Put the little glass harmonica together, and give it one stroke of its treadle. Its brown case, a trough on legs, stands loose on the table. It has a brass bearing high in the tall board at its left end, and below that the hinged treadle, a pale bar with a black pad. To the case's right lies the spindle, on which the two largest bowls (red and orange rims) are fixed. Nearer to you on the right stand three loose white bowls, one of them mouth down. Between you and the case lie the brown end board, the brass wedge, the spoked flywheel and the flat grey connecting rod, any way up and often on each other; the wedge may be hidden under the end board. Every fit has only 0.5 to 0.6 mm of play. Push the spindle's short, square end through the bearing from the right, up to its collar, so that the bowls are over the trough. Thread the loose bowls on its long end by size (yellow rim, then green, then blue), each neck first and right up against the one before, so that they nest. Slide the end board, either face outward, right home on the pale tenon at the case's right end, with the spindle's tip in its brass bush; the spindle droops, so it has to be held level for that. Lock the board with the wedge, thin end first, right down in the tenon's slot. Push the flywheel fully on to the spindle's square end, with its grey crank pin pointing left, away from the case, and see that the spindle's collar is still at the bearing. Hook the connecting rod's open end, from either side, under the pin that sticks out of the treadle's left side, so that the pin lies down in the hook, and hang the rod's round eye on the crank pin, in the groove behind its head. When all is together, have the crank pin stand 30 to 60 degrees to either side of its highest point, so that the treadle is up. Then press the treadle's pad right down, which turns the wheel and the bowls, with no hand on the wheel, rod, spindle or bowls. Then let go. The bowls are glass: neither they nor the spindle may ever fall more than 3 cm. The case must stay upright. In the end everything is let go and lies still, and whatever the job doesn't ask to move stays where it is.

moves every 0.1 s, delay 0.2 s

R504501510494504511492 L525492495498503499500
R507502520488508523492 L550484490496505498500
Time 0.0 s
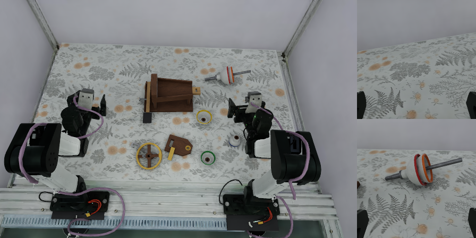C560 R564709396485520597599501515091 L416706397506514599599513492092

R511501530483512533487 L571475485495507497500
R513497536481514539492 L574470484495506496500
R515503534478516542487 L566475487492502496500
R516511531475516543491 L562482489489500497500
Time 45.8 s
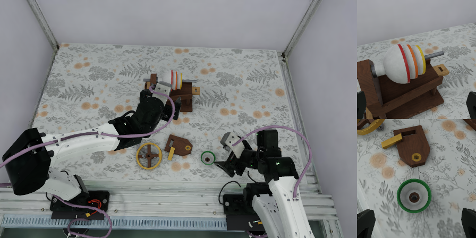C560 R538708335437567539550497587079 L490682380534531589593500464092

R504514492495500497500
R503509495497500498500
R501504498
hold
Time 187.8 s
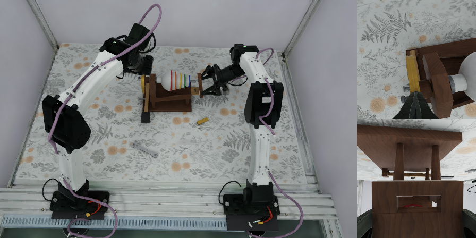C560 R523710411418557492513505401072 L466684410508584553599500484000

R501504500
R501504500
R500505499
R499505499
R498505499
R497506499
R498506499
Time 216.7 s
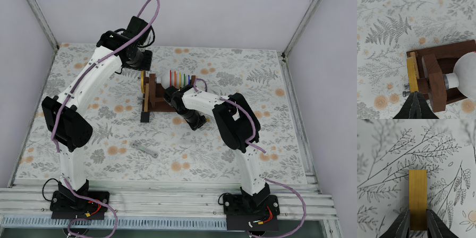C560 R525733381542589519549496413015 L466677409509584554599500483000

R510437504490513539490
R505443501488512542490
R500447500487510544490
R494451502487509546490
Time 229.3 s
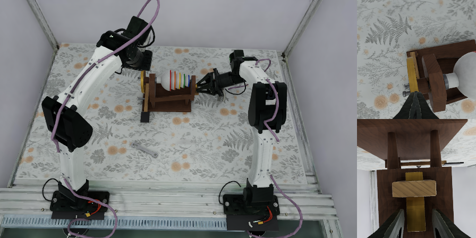C560 R519709409411546499501500400027 L466677409509584554599500483000

R501476503503501500473
R501482502502501500485
R501482502502501500486
R501482502502501500486
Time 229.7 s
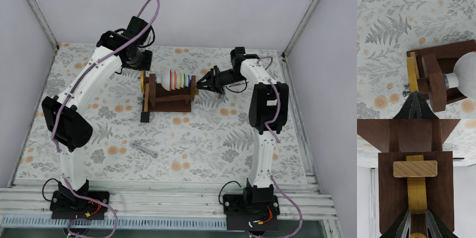C560 R519706409411546500501502400015 L466677409509584554599500483000

R500485502
R499488502
R499492502
R498494503
R498496503
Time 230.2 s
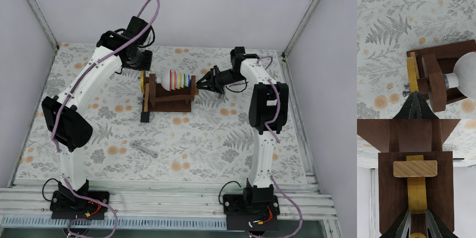C560 R519706409412547500500502400015 L466677409509584554599500483000

R498499502
R498501502
R497503502
R497505502
R497508502
R497507502
R497507502
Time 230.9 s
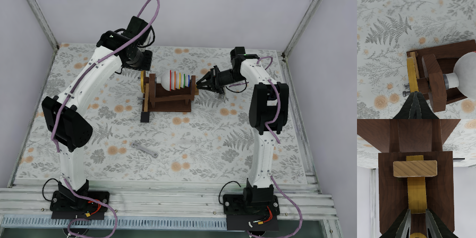C560 R519706409412547501500502400015 L466677409509584554599500483000

R498500502
R500493502
R503485501
R506478501
R511476502
R513474502
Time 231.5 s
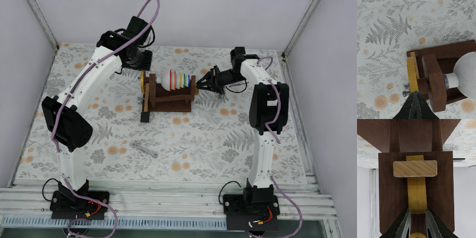C560 R519706409412548501500502400015 L466677409509584554599500483000

R515473502501500505490
R516471503501500507490
R517470503502501508490
R519468503502502508490
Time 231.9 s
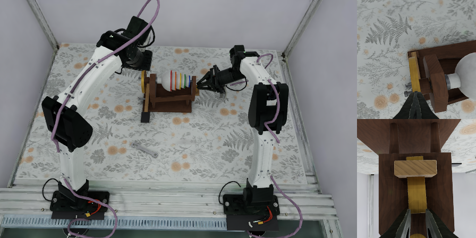C560 R520706408415553499503501400015 L466677409509584554599500483000

R519467503502502509490
R519466504502502509490
R516466504502502510490
R513466504502503510490
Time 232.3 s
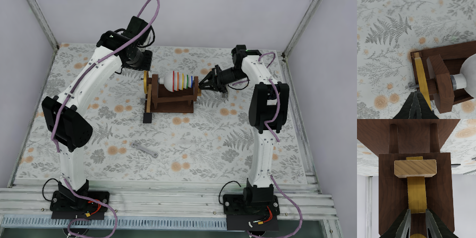C560 R523706408416554497504501400015 L466677409509584554599500483000

R510467504502503510490
R509466505503503511490
R509467505502503511490
R509467505502503511490
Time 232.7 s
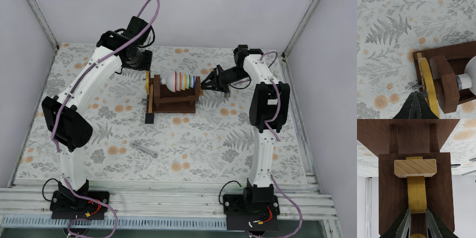C560 R524706408416554497504501400015 L466677409509584554599500483000

R509467505502503511490
R508467505503503511490
R508467505503503511490
R507472504503503511490
R506477503503503511490
R504481503503503511490
R503486502503503511490
R501492501503503509490
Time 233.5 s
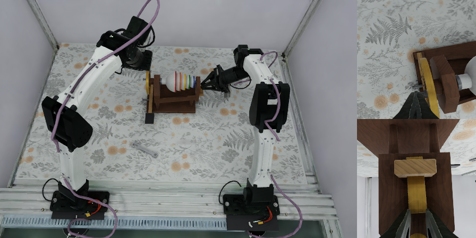C560 R524705408415553497504500400015 L466677409509584554599500483000

R499501501502502507490
R498504502501502506490
R498504502500501505490
R498504502500501505490
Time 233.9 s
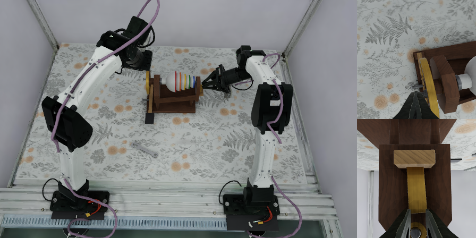C560 R524704407413550500502503400015 L466677409509584554599500483000

R500504502500501504514
R500504502500501504514
R500503502500501503513
R500503501499501503500
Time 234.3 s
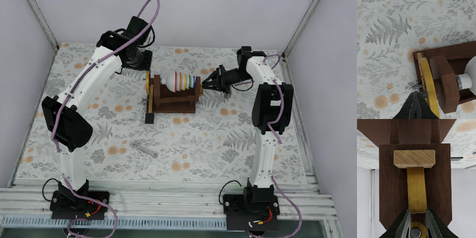C560 R525704408413549501501503400027 L466677409509584554599500483000

R500502500499501503500
hold
R500497500
R501493501
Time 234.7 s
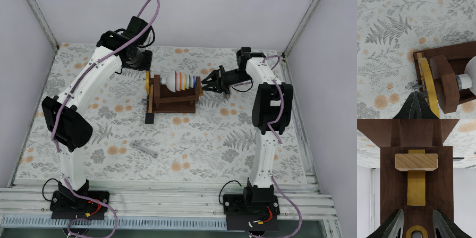C560 R524705408412547501501503400028 L466677409509584554599500483000

R502490501499501501500
R503488502
R503489502
R503489502
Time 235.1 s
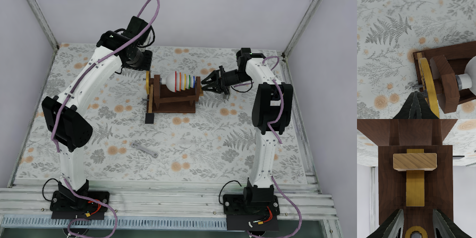C560 R524704407411546501501502400028 L466677409509584554599500483000

R503490503
R503491503
R503491503
R503492503
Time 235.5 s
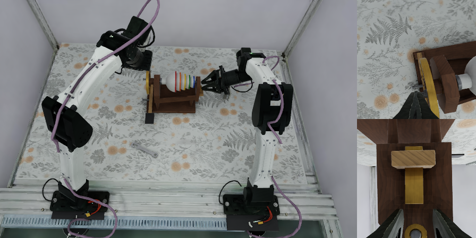C560 R524704407411546500500502400028 L466677409509584554599500483000

R503493502
R503495501
R502498500
hold
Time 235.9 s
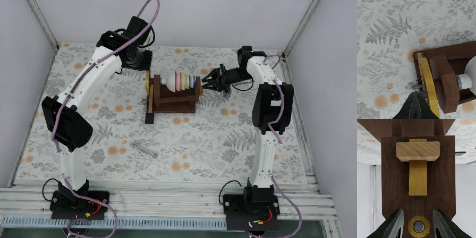C560 R524702408411546501500502400028 L466677409509584554599500483000

hold
hold
hold
R500500500501500500472
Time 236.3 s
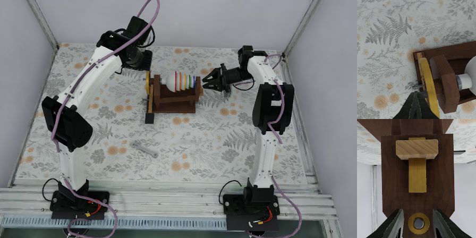C560 R525702408411546501500502400028 L466677409509584554599500483000

R500500500501500500472
R500500500501500500485
hold
hold
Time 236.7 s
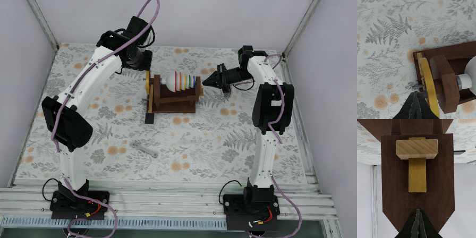C560 R525701408411546501500502400000 L466677409509584554599500483000

hold
R498505500
R497507499
R495509499
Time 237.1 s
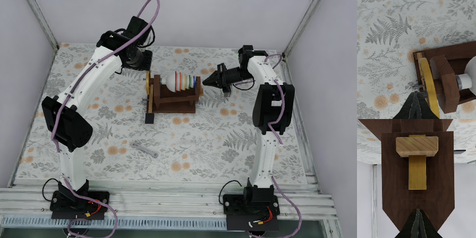C560 R525701408411546502500503400000 L466677409509584554599500483000

R494511498
R494510498
R496510498
R496510498
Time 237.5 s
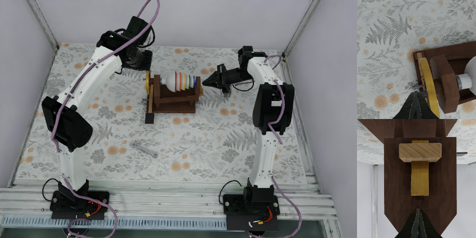C560 R525703409411546503499504400000 L466677409509584554599500483000

R496510498
R496510498
R496511498
R496510497
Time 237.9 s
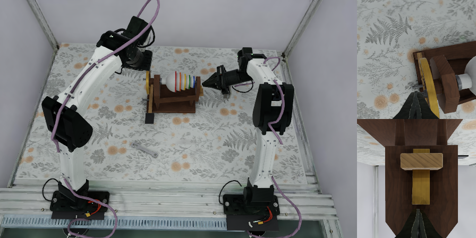C560 R525705409411545503498504400000 L466677409509584554599500483000

R496509497497499499500
R497504497497499499500
R498499497497499499500
R499495497
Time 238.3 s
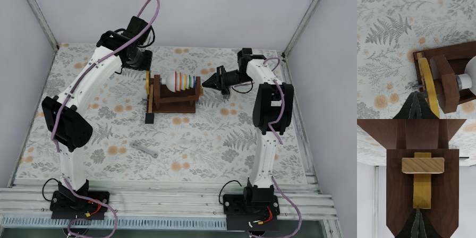C560 R525705409411545503498505400000 L466677409509584554599500483000

R500491498
R501489498
R501488498
R500492498
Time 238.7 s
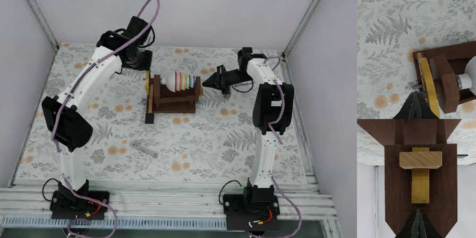C560 R525703409411545503498503400000 L466677409509584554599500483000

R499495497
R499498498
R499499498
hold
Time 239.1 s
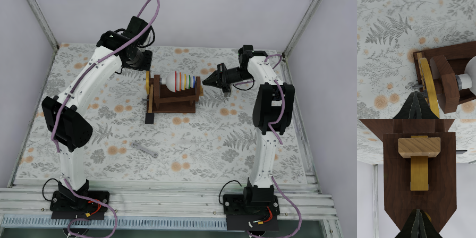C560 R525701408411546502499502400000 L466677409509584554599500483000

hold
hold
hold
R499503500
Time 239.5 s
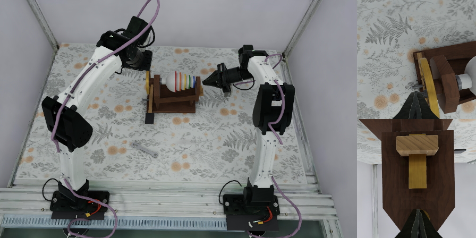C560 R525700408411546502499503400000 L466677409509584554599500483000

R500503500
R500503500
R501503501
R507499501 L504506485497511506514
R514494500 L508512470494521513507
R520491500 L511518456490531518508
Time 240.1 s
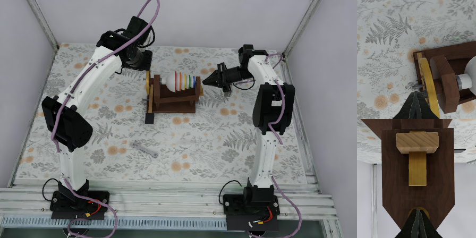C560 R525700408411546502500503400000 L466677409509584554599501483001

R525492499 L514517446489537521500
R520500498496500500500 L514512442489539521506
R511510496494500500500 L511511442489540521500
R503516495493499500500 L509514442488540521507
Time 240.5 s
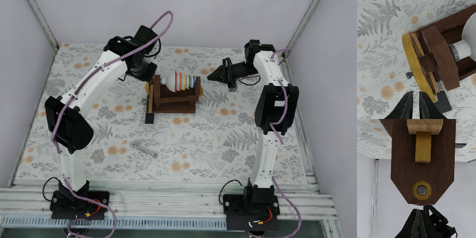C560 R531692409411546504499508400000 L470685398506590542588515455010

R500517497494499500500 L508519442487540522505
R500517498494500500500 L507523442487540523507
R500516499495500500500 L506525442487540523500
R500514500496500500500 L504526444488540523507
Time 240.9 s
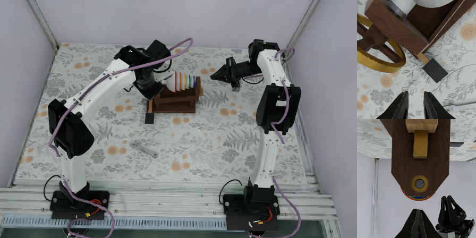C560 R531693408411546503500506400000 L475690383502595530561522424018

R500510499497500500500 L502527446489539523505
R500507498 L501529448489539524507
R500504498 L501532448489538524500
R500502499 L501535449489538524507
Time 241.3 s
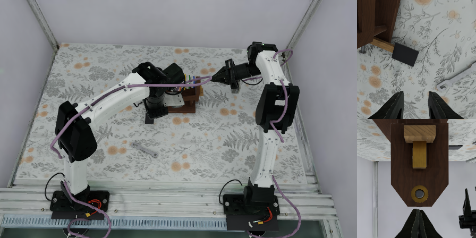C560 R531696408411546502500503400000 L479700367492598519524521405026

L500540450488538526505
L500544451487538527507
L501545452487538527500
L496532466491528521500
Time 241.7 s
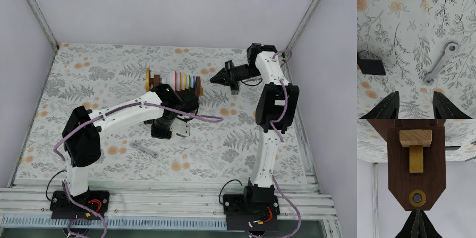C560 R531697408411546501500502400000 L483709353480597516485513402034

L491518481494517515500
L488505495497508509500
L487501500499504507500
L487501500499503507500
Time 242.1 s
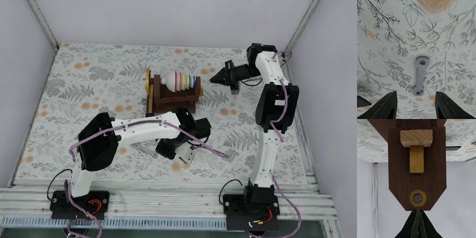C560 R531697408411546501500502400000 L486717344472595515462504408036

L487502500499502507500
L487502499498501506500
L489502498498501505500
L492502498498500504500
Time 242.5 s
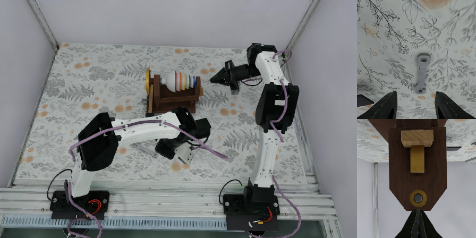C560 R531697408411546501500502400000 L485717344470594516460503409036

L497501498
hold
hold
L502500500
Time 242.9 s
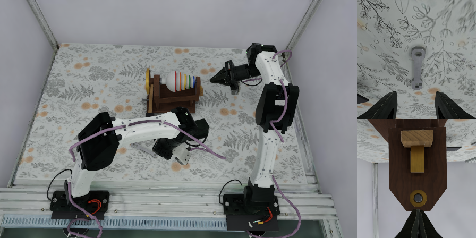C560 R531697408411546501500502400000 L482717344466593515459500409036

L502499500
L502499500
L502499500
L502499500
L502499500
L502499500
L502499500
L502499500
L502499500
L502499500
L502499500
L502499501
L498511502501501499500
L495522502
L491533502501502500500
L489534503501503500500
L493528506502503499500
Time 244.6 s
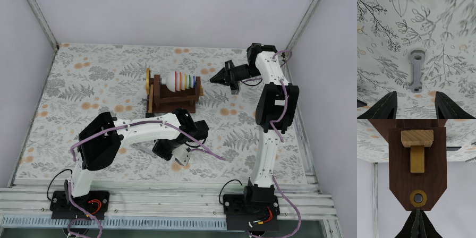C560 R531697408411546501500502400000 L481722343465593514459499409036

L495523508503503498500
L496519507503503498500
L495517506502503499500
L495513505502503500500
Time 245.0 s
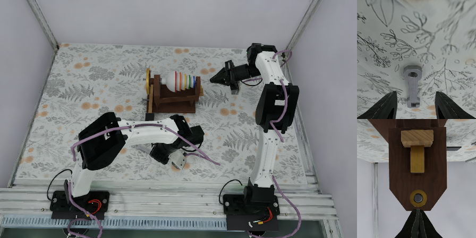C560 R531697408411546501500502400000 L479729344466593515458500409036

L495511506
L493511505
L492511504
L491512504
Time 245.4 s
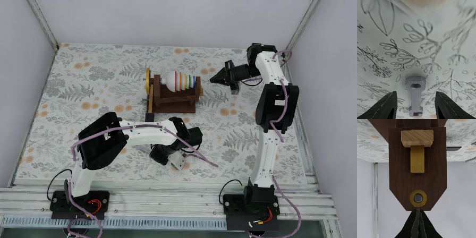C560 R531697408411546501500502400000 L479732345467593516457501410036

L492512504
L492511504
L492509503
L493507502
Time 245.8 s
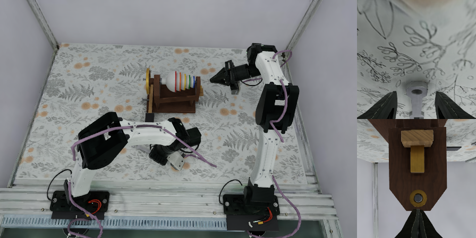C560 R531697408411546501500502400000 L479734345468593517457502410036

L492507502
L492506501
L492506501500502503500
L493505501
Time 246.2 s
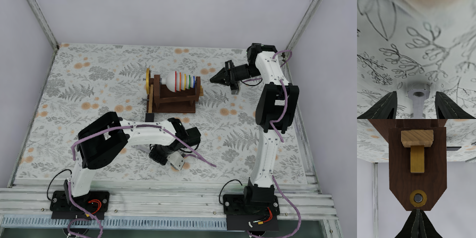C560 R531697408411546501500502400000 L479734346468593517457502410036

L496503501
L498502501
hold
hold
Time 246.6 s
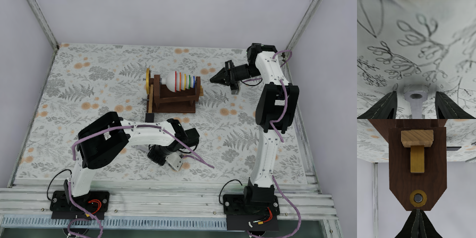C560 R531697408411546501500502400000 L477735346467593518456501410036

L499501500500499500473
L499501500500499500473
L500501500500499500483
L501501501500499499491
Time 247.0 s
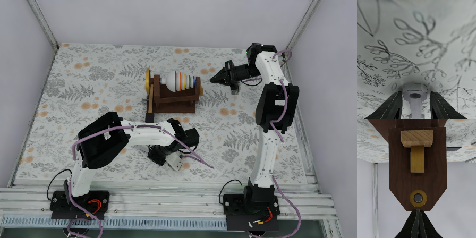C560 R531697408411546501500502400000 L477735346466592517456500410020

L501501501500499499491
L501501501500499499491
R485486499500500490500 L501495500
R469474499500500481500 L501489500
R465474500501500481500 L500476502500499498490
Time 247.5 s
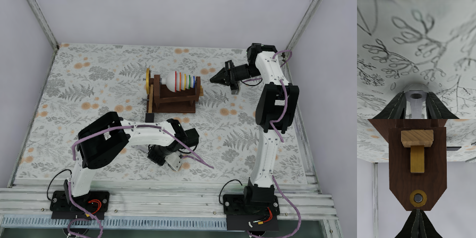C560 R532697408412547501500502400000 L477735346466592517456500410020

R465479498501500485500 L499464504500499497490
R478499497497503491500 L492456515498497488490
R488515502496504494500 L488449525497497478490
R496518506496504496500 L482447534496496468490
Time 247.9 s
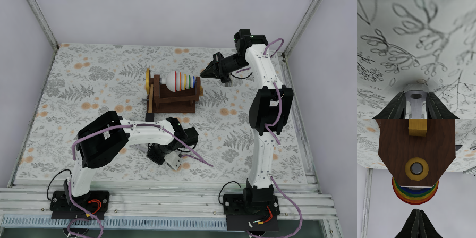C560 R519688406420559500505505400000 L475733347465592516457500410020

R497514504498503498500 L479453536494497464490
R498508503 L483461535493500461490
R498508502 L490467535493502460490
R498505501 L496469536494503458490
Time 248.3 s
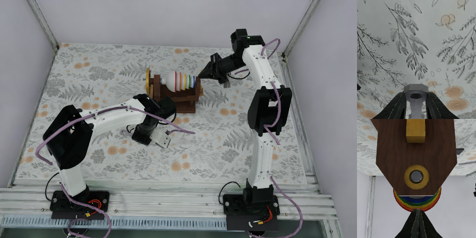C560 R519691408421562501501503400000 L463720361490599511471508405020

R497504500 L500466537495504456490
R498504500 L505463539496504455490
R498503499 L510458543498504453490
R498501499 L516457549499503452490
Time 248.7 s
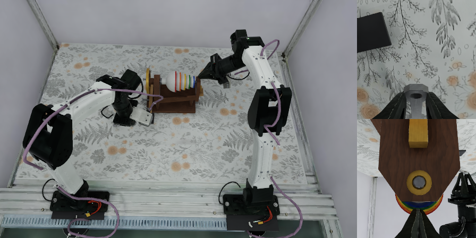C560 R519692408421562502500503400000 L453717373522597504482508402020

L517460549498503452490
L518460548498502453490
L519457548498501452490
L519454547498500452490
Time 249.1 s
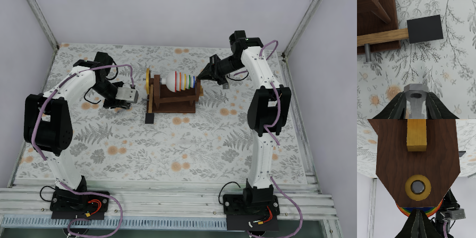C560 R519693408422562502500502400000 L451712391556583503491510401020

L518452548498499451490
L518458539498499457490
L518463530499500462490
L519471516500501471490
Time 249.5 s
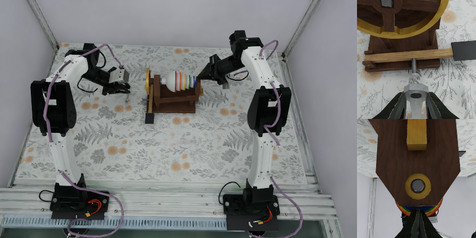C560 R519692408422562502500503400000 L451709408581558505500508400020

L520477510501502478490
L519484506502501484490
L518490505503501487490
L516489503502501489490
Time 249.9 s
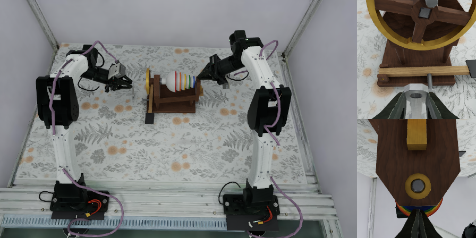C560 R519692408422562502500503400000 L454710411589545504502505400020

L514486501501501489490
L513483500501502490490
L513483498500502491490
L513483497500502491490
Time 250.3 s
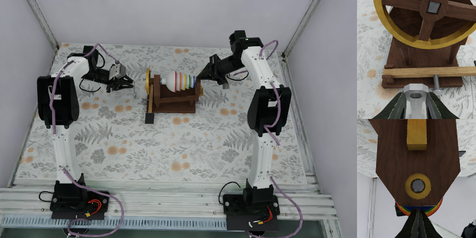C560 R519692408422562502500503400000 L454711413590543506503507400020

L513483497500502491490
L512484497500502492490
L510485497500502493490
L506487498500502495490
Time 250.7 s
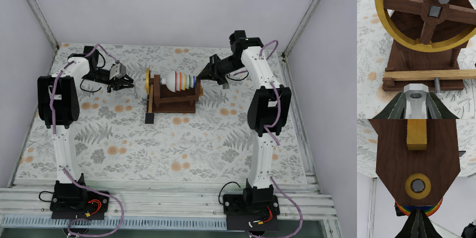C560 R519692408422562502500503400000 L456711413591541505503507400020

L502490499501501496490
L500493500
L499494501
L499496501
